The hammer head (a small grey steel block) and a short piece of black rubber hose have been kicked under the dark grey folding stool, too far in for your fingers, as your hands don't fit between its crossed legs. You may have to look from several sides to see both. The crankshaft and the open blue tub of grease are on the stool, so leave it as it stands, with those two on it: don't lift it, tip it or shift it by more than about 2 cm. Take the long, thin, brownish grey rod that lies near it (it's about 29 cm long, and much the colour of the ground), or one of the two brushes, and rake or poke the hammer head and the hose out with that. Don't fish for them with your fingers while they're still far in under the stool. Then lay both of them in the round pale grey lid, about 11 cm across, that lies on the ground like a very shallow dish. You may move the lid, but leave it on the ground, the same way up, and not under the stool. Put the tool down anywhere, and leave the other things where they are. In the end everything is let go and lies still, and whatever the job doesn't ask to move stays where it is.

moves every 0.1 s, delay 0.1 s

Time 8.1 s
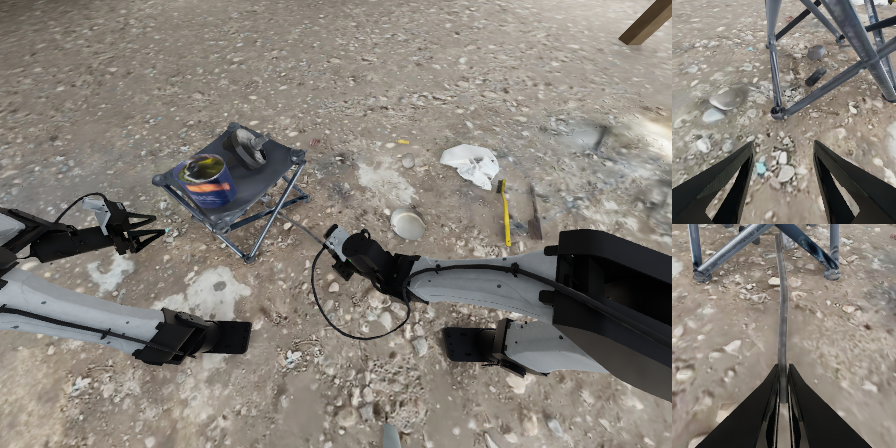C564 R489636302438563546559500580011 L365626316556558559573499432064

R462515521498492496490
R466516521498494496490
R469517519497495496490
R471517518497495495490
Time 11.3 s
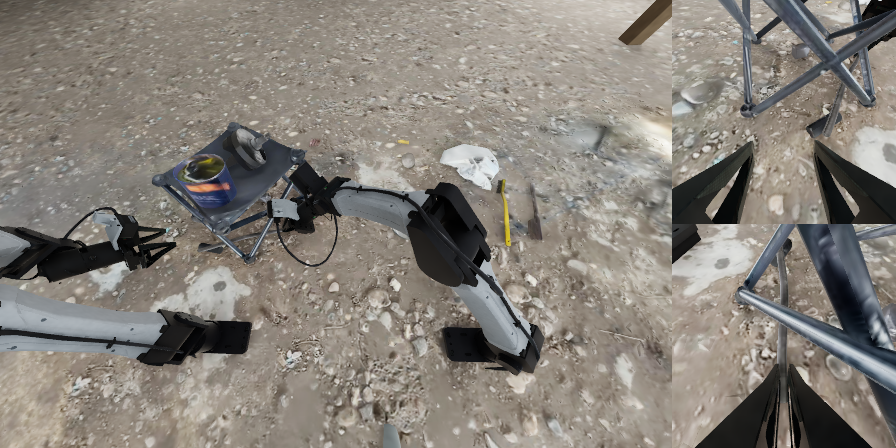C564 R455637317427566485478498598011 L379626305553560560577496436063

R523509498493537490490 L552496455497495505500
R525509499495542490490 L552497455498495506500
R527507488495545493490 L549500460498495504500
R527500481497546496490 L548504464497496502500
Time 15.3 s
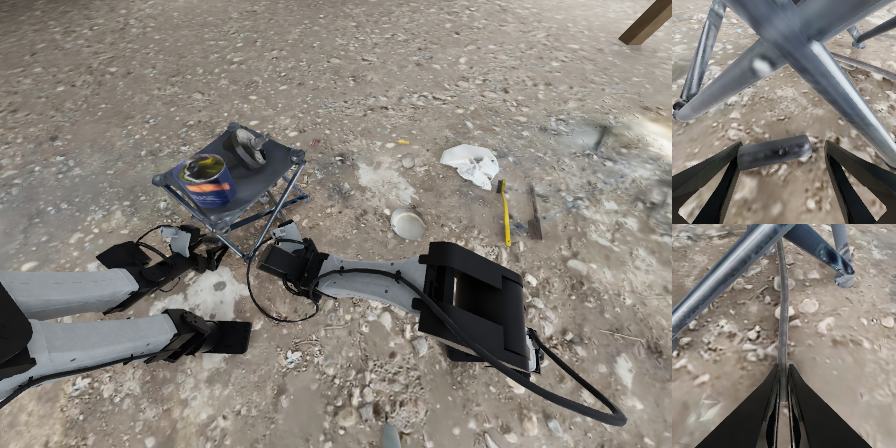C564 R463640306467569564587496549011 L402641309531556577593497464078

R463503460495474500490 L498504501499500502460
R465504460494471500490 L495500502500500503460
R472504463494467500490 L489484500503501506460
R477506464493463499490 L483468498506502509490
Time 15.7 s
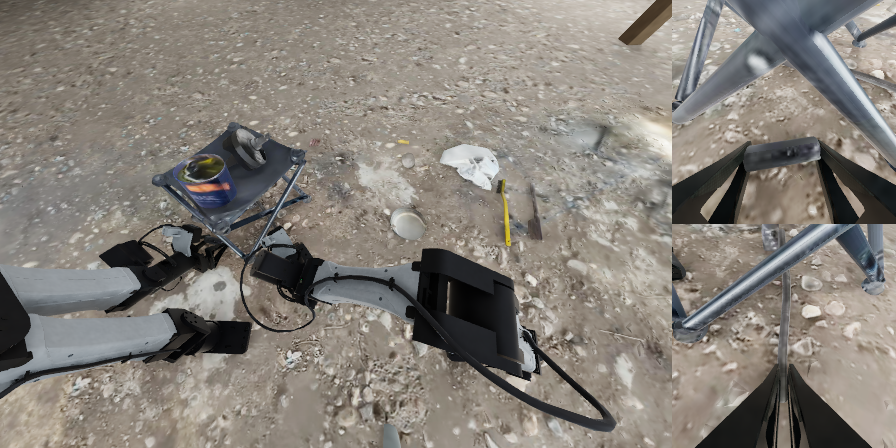C564 R458640302460570560579494561011 L403641309532556576593497463068

R485506467493458499490 L481454495507503511490
R493505472493456499490 L480446494507503512490
R499502474493451500490 L487444493504504512490
R505501476494448501490 L492444493502505511490
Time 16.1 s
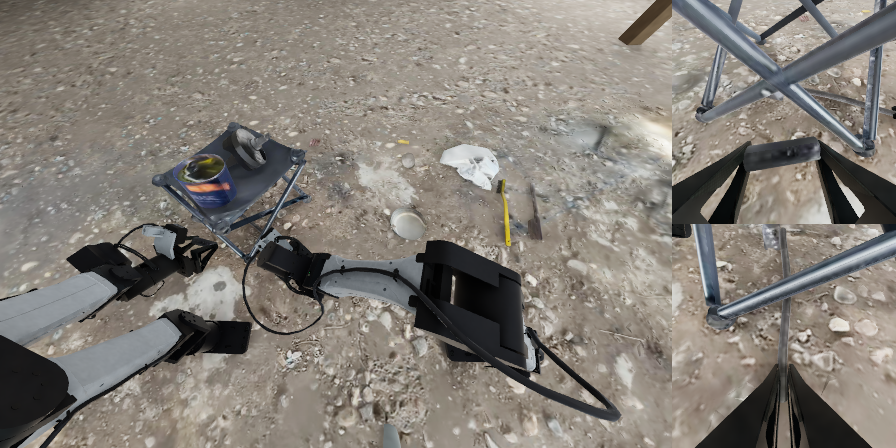C564 R454641301445570546560495580011 L401629304532558575592497462068

R506498478495446502490 L496456495500503507490
R506496480496445504490 L498469495498501502490
R501493479497445506490 L497484497
R497490480498445508490 L493490501
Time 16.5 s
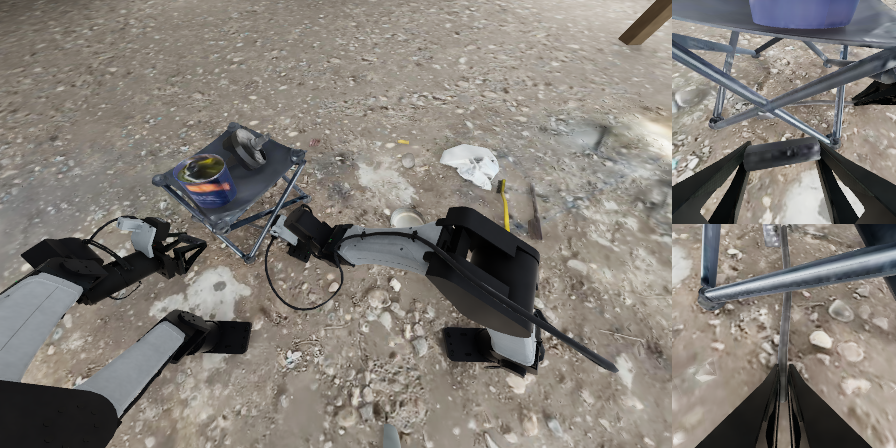C564 R460641310434571525531495595011 L404617301535560572591496458068

R493490483498449508490 L491492502500499504490
R491492486498453509490 L491493502500499504490
R489494484497460508490 L491493502501499504490
R488495482497465508490 L491494502501499504490
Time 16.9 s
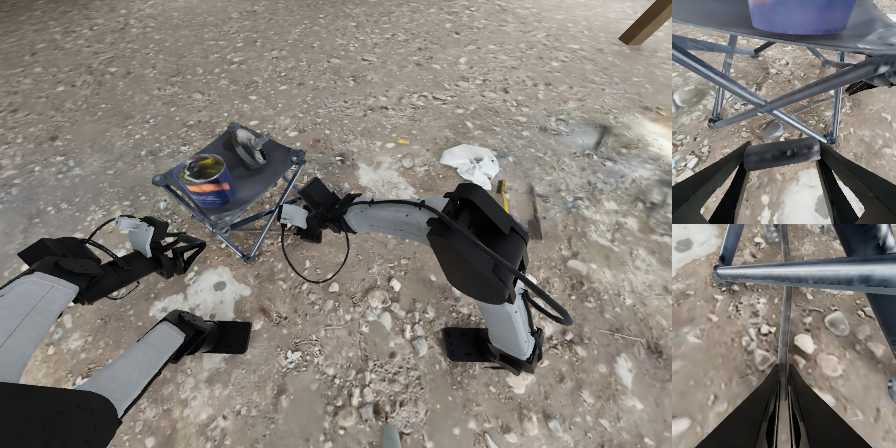C564 R463640318431573502498495600011 L404616301535560572591496458068

R487496480496470508490 L493496502
R488497479495472507490 L496498501
R488498478494475507490 L498499500
R488498479495476508490
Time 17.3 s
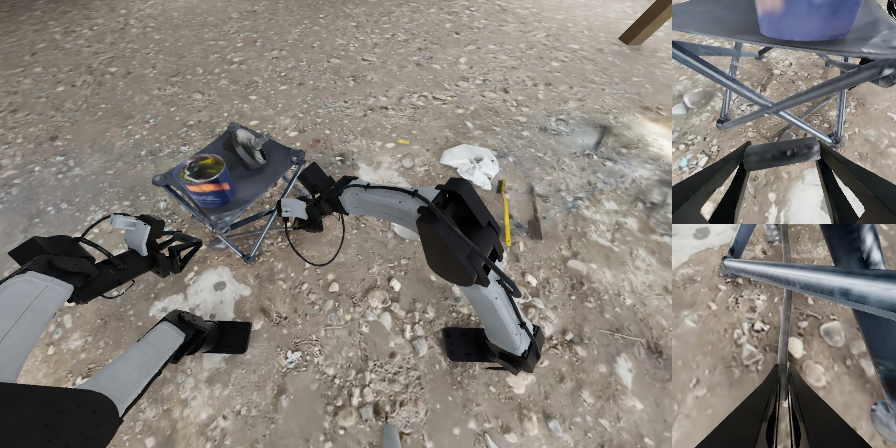C564 R462640322433574490480495598011 L402615301533561572591499459068

R488498478494478508490
R488498478494479508490
R488499478494480507490
R488499478493481507490
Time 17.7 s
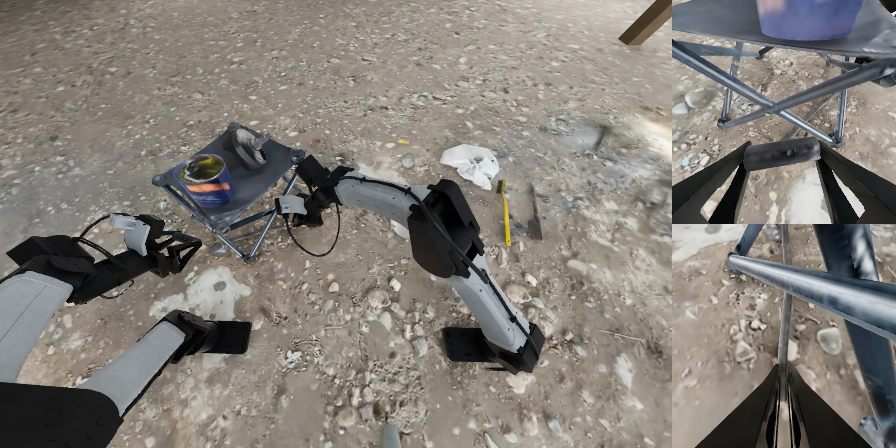C564 R461640324435574483470495595011 L402615301533561572591499459068

R489501476492484506490
R489503474491488504490
R490503473491490504490
R491503473492490505490
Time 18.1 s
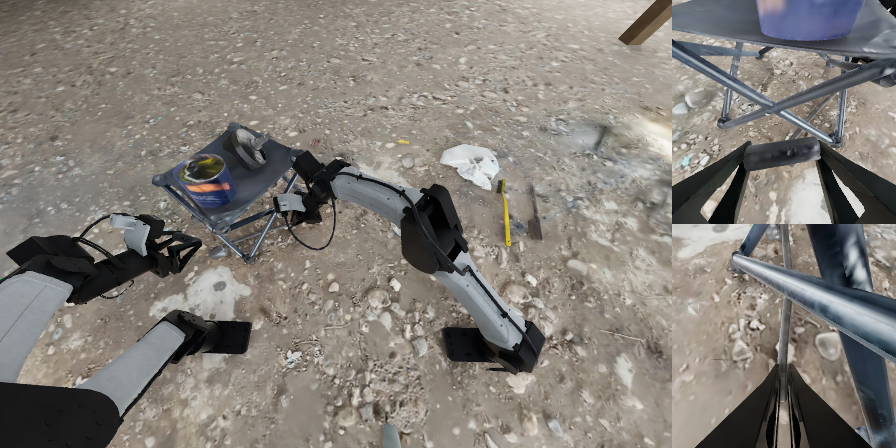C564 R460640325437574478464497593011 L402615301533561572591499459068

R494504478490499505490
R497504484487507504490
R501501482485508504490
R504501480486506504490
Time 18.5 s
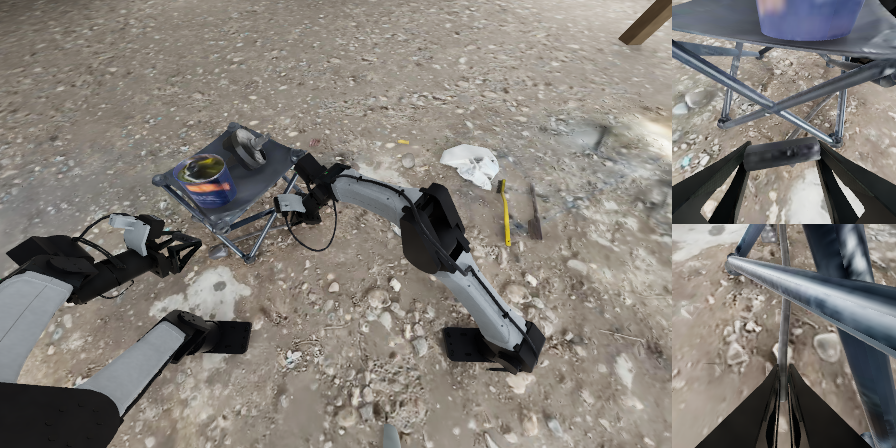C564 R459641325433572480468496595011 L402615301533561572591499459068

R503501482490504505490
R501500483492503505490
R501500483492501504490
R501501483492500502490
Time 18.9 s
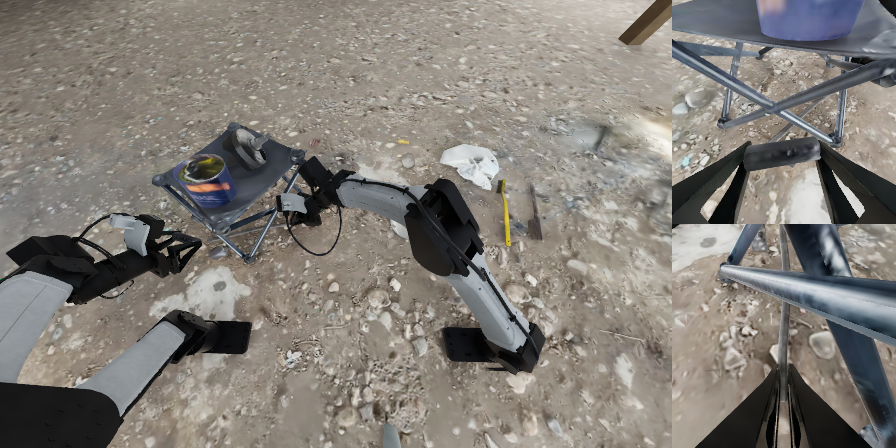C564 R459641325428568485475495597011 L402615301533561572591499459068

R501501482492499501490
R501501482492498501490
R502501483492498501490
R502501483492498501490
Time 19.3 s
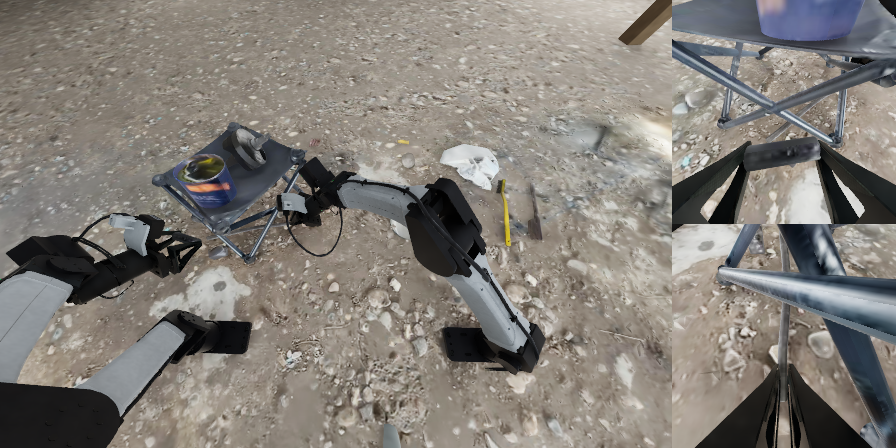C564 R459640325427567486476495597011 L402615301533561572591499459068

R502501484493497501490
R500501486494497501490
R499501489495497501490
R499500491496498501490
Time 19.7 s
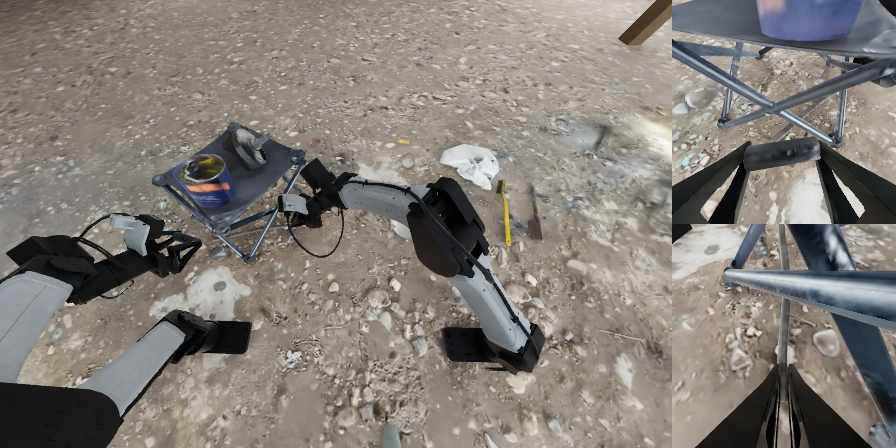C564 R460640324427566483476499597011 L402615301533561572591499459068

R498500493
R498500495
R499500497
R499500498
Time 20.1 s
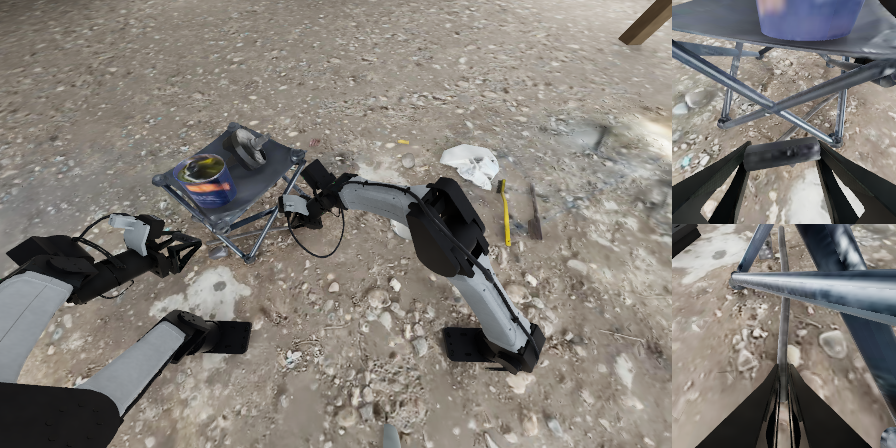C564 R460640322427565480475502597011 L402615301533561572591499459068

R498500498
R498500499
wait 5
R505501500500503499490 L503481498493496503490
R511502502500507498490 L507461497487491506490
R519503501499510497490 L515443497487493509490
R524504504499512497490 L522441494487495508490
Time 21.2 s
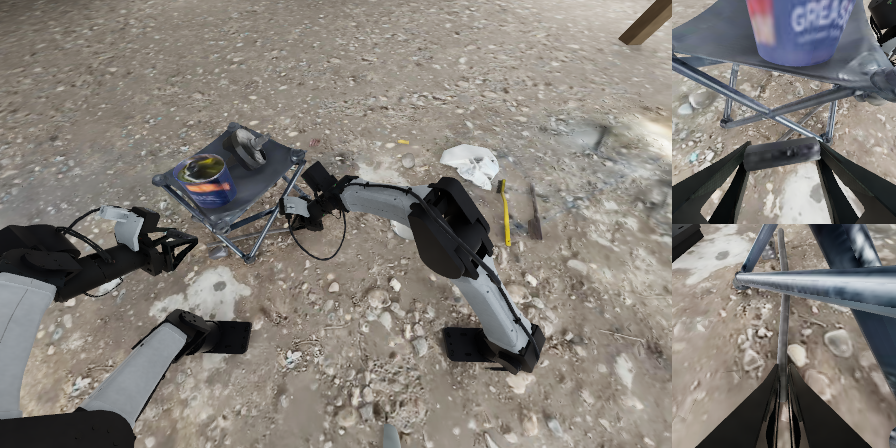C564 R461641320426565481477502597011 L405605300530566569592500460068

R530504506500514497490 L533448492490504505490
R534503509500515497490 L541452494493512503490
R542503509500517496490 L552466494497523499490
R546502508501517496490 L559479495500530495490
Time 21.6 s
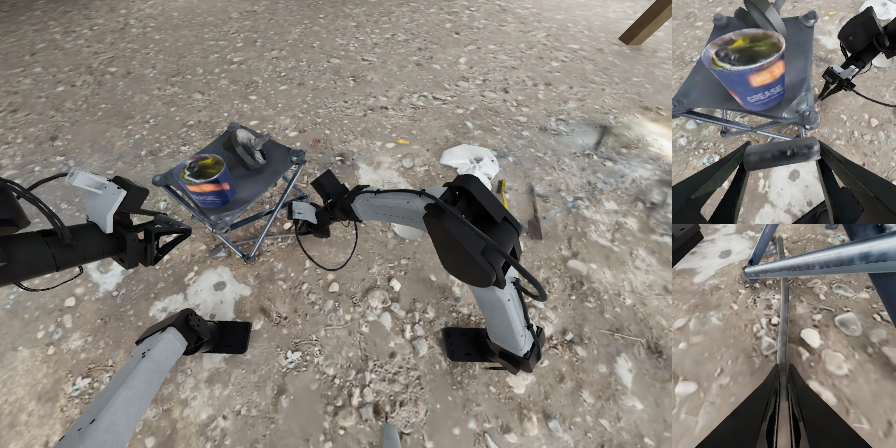C564 R467641316425565486484504599011 L419584298534572560586502449068

R555500505501519495490 L564500493500534491490
R561498504502521495490 L568511492500536488490
R564495498503521494490 L567523494500534487490
R564491496504521493490 L566535495497531488490
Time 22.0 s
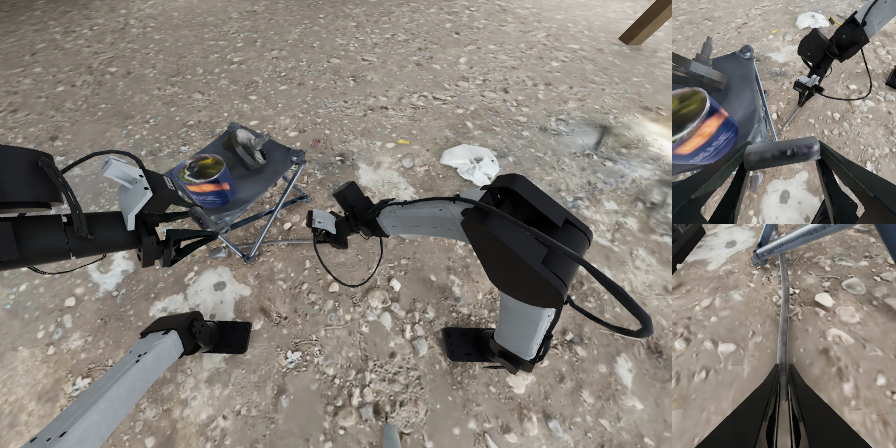C564 R482641309425566493496507600011 L440581296559566546560501420068

R557489492505521494490 L564543499494524491490
R550488491506520495490 L563547501492519494490
R542488490506519496490 L561546507491511498490
R537488489506518497490 L558545513491506502490
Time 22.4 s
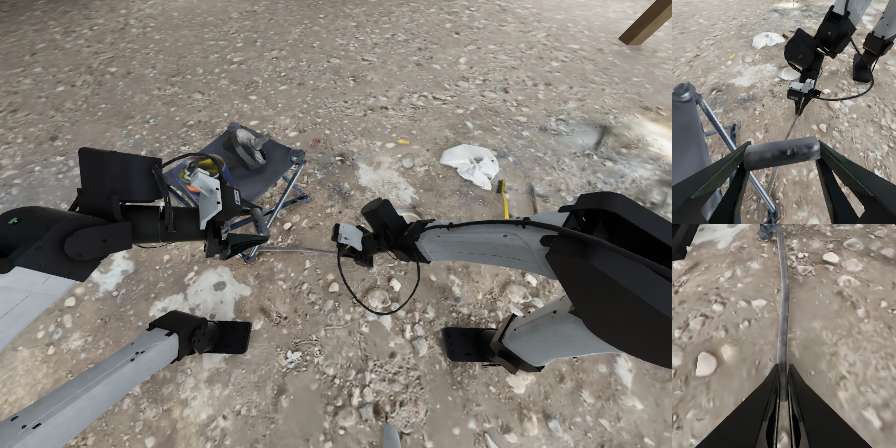C564 R500639298429571502510507599011 L463590299577558527532501405068

R533491484506517499490 L558540519493500505490
R531494479505517500490 L559536523495496506490
R529498472505516502490 L559535524496493506490
R528501468506515504490 L560531528498491506490
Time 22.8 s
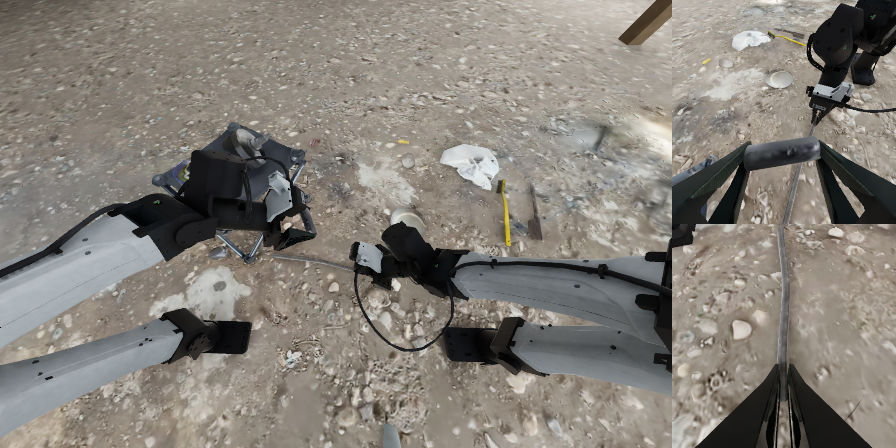C564 R511639285432572510520506598011 L485601306579559518524499403068

R522504472506511504490 L560529528499489506490
R516506478505507504490 L561529528499488506490
R507502496505505503490 L561530527499487505490
R503501507503504501490 L562530527500486504490
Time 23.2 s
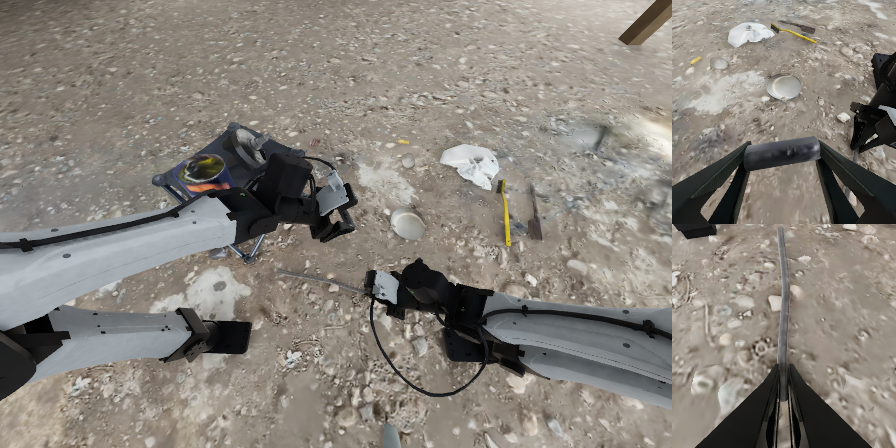C564 R517641272428568515523502597011 L507609314575562521528499404068

R503501510502504500524 L562531525500485503490
R503501510502504500524 L562531524500484502490
R503500510502504500517 L560531522500483501490
R503501511502504500500 L558531520501483500490
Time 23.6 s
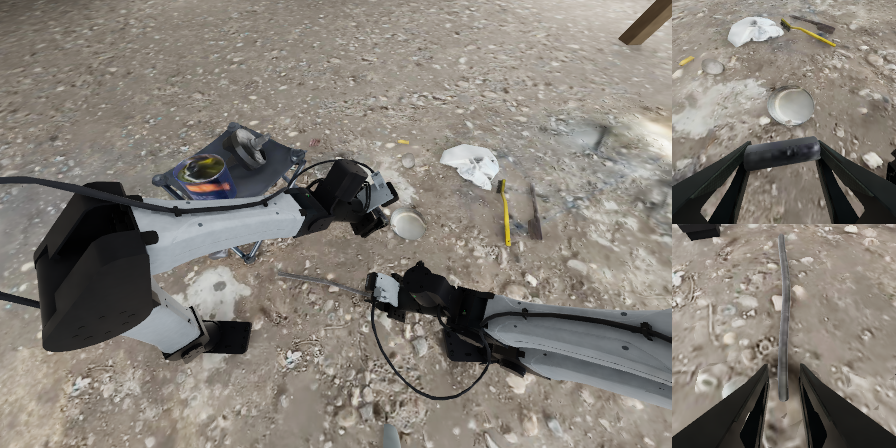C564 R517641271428567515522502597033 L529618321572564528537499407068

R500478514504504503500 L552530517502485499490
R497456518506503506500 L547529514502486499490
R500439516508502508500 L539526510502488499490
R499428515509502510500 L533523508503490498490
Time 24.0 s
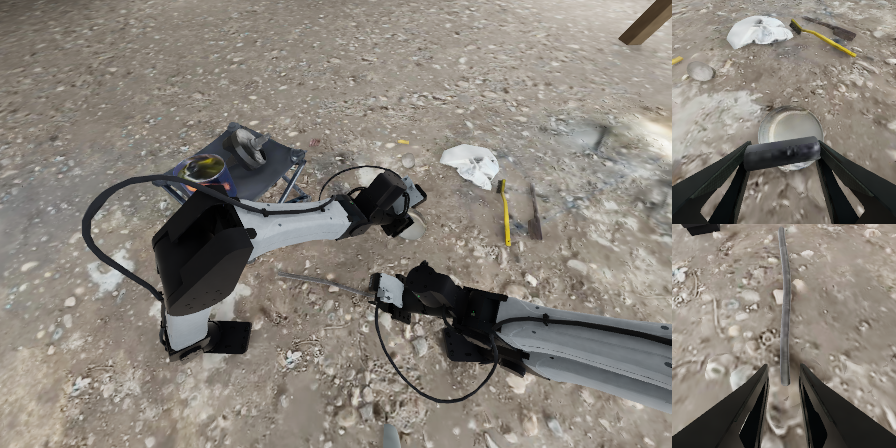C564 R520638270430570514523504597034 L547627325569562536547499412068

R504448510506502506500 L522520503502494499490
R508470508504503501500 L513518500501497500490
R504484509503503500500 L506514499
R498483512505503503500 L505511499
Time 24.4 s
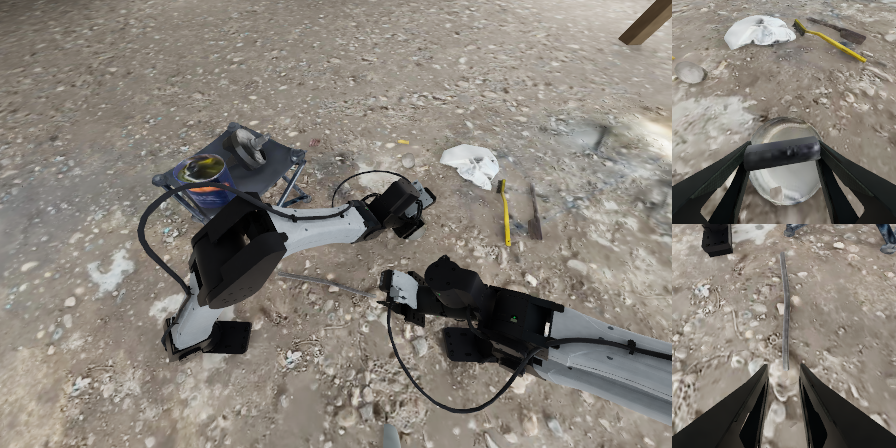C564 R524628268430570514523504597034 L553631327569561539550499413068

R494481515506503504500 L504509499
R495481515506503504500 L504509499
R495482515506503504500 L504510499
R494481515506503504500 L504510498
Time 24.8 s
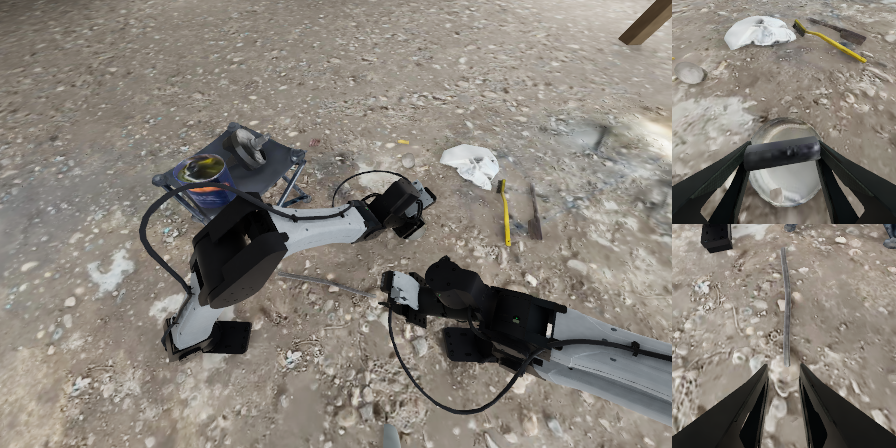C564 R524628268430570514524504597034 L554631327569561539550499413068

R495484512505502504500 L502510498
R498491509504502502500 L501507498
R500496505 L500502500
R499498503
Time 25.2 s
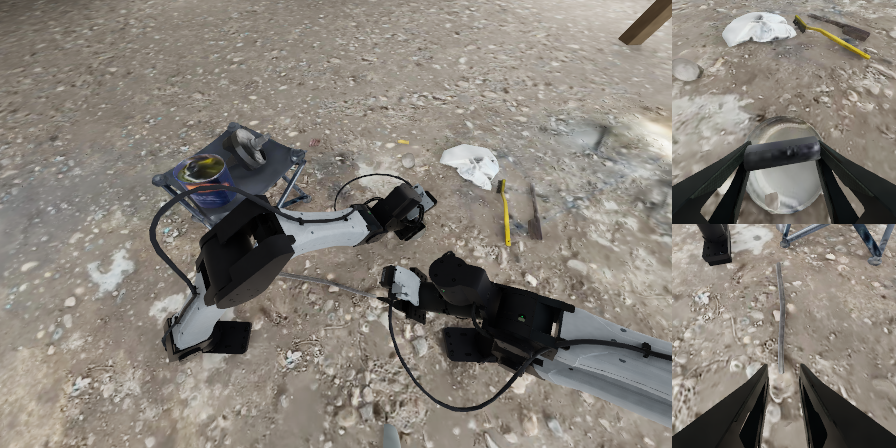C564 R523625271428568517525502597034 L554633326568561540551499414068

R499498502
R499499501
hold
hold
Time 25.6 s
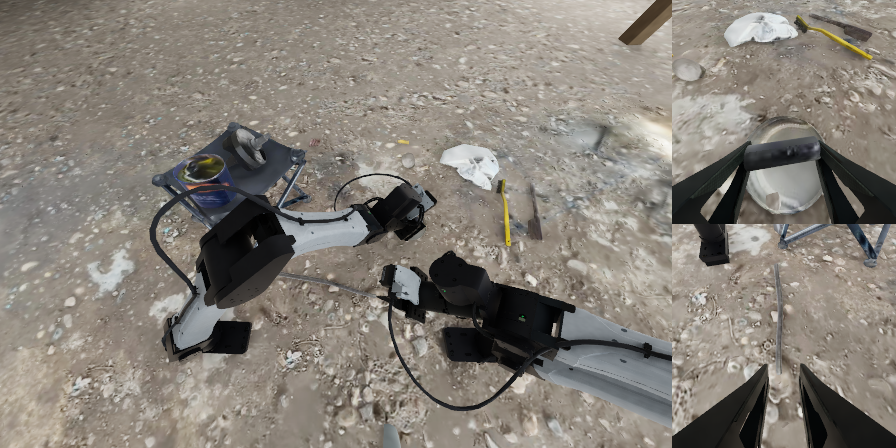C564 R523624272428567518525501597034 L554633326568561541551500414068

hold
hold
L507507504
L515513508501500500490
L514516508
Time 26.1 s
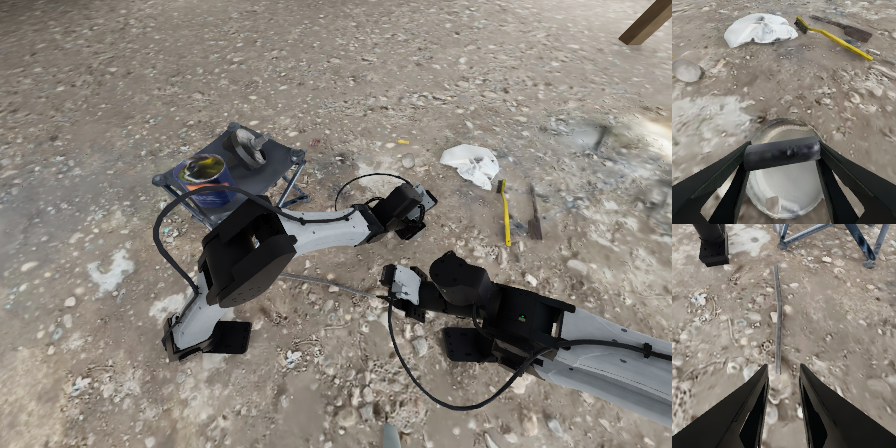C564 R523624272428567519526500597034 L556634327568560541551500414068

L509517505
L505511502
L503506501
L502503500501500499514
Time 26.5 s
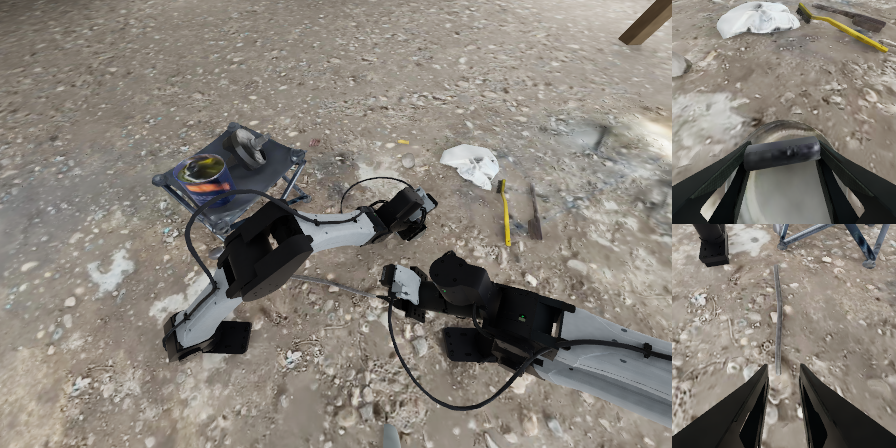C564 R523624272428567519526500597034 L558640329568561541552500414068

L500503500500500500513
L497503498499501501511
L494503496
L483490489499505503500
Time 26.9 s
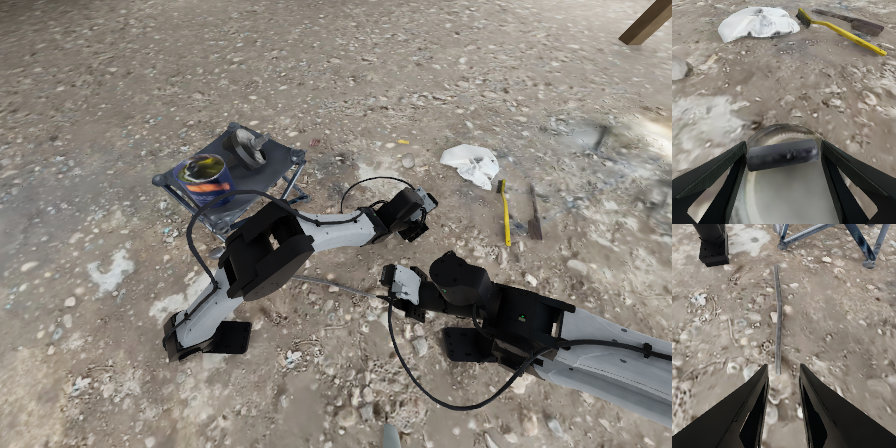C564 R523624272428567519526500597034 L559639329569560541552500414080

L471478481498510504500
L450458474498519504500
L436442470499527503500
L425437477500527501500
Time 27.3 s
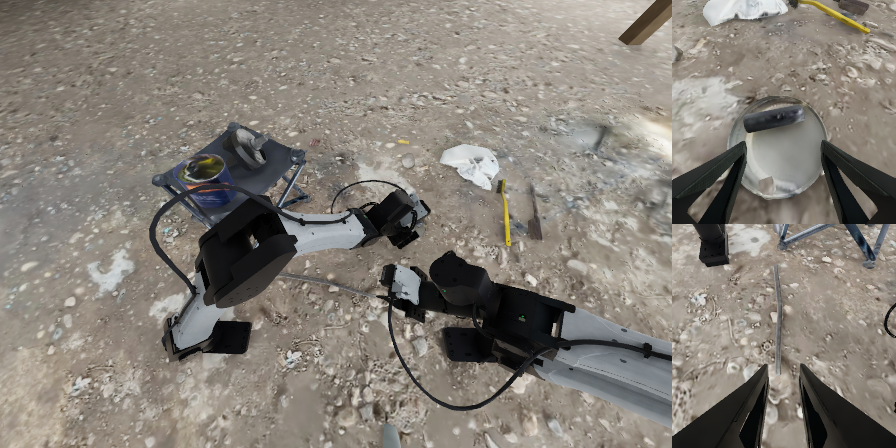C564 R523624272428567519526500597034 L548637321568567532543499410080

L422441479502526500500
L422451474502523501495
L422458470502520501495
L423460470502517499492
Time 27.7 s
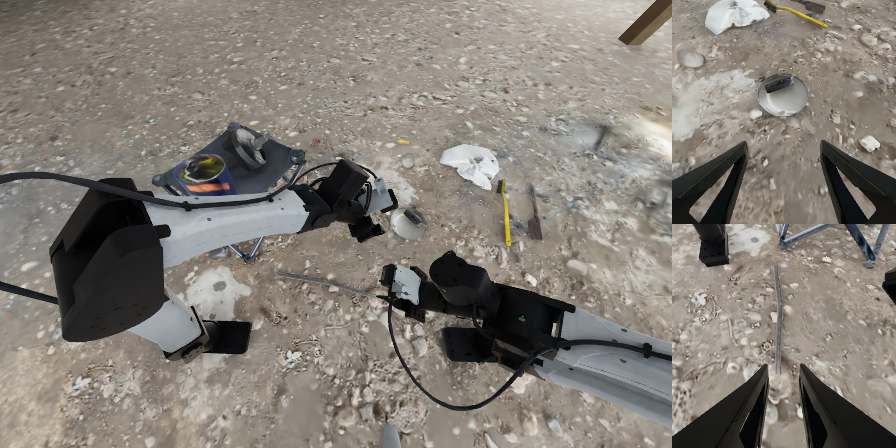C564 R523624272428567519526500597034 L522620317569570517525499403077

L423460471503514498495
L424462470503511497493
L425464469504509496495
L426465469505507496493
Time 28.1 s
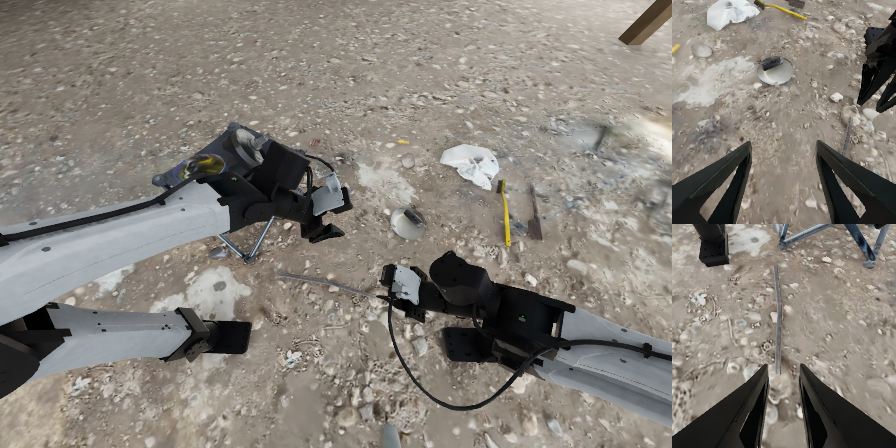C564 R523624272428567519526500597034 L495608309569571512517499402068

L426465469505505496495
L427464471508503497500
L427463473510502498500
L425468475509499505500
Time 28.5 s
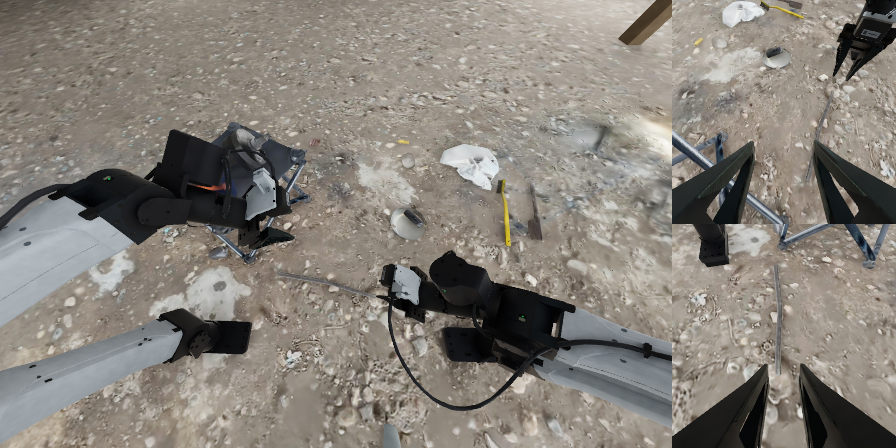C564 R523624272428567519526500597034 L468596301568571515521501402063

L423469480510497510500
L420474484506494517500
L416484484500492523500
L423510490496491519500
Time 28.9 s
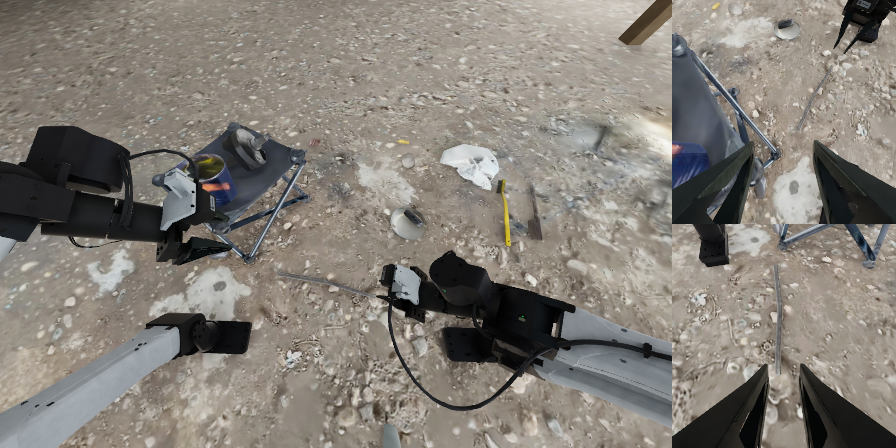C564 R523624272428567519526500597034 L440587293556580521535500406063

L430532496495491512500
L448553502500493498500
L464565505507496486500
L476567506513498480500
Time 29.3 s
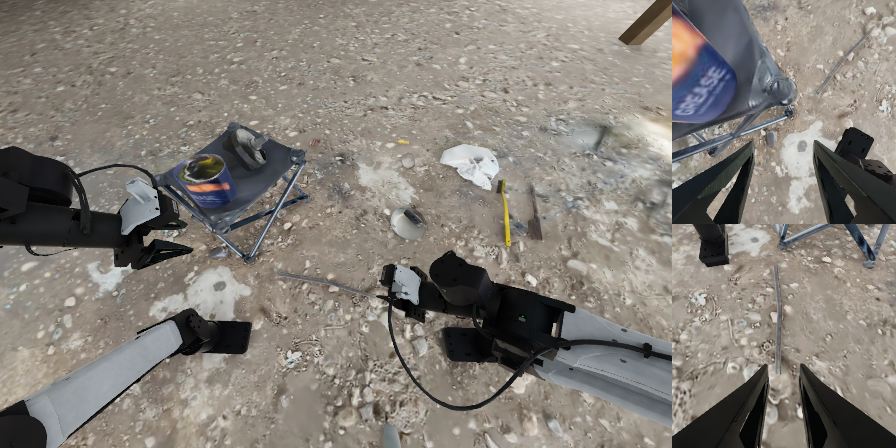C564 R523624272428567519526500597034 L415598294542587526551501414063

L482563507517499477500
L490556505515500480500
L496551503511501483500
L503533503506502490500
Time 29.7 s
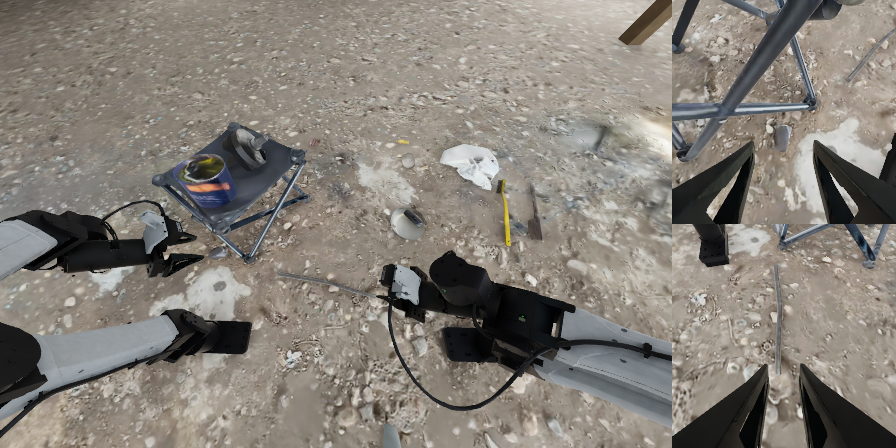C564 R523624272428567519526500597034 L405623297555575537556500417063

L505519502502502495500
L507505500502501497500
L508501498501500496500
L509500497501500496500
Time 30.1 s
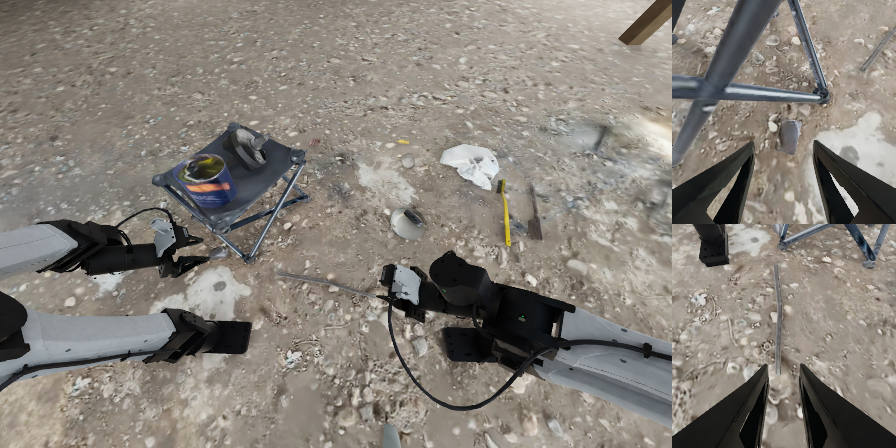C564 R523624272428567519526500597034 L403630298557573538555500416063

L509500497501500496500
L509500497501500496500
L509500497500500496500
L508499497501500496500
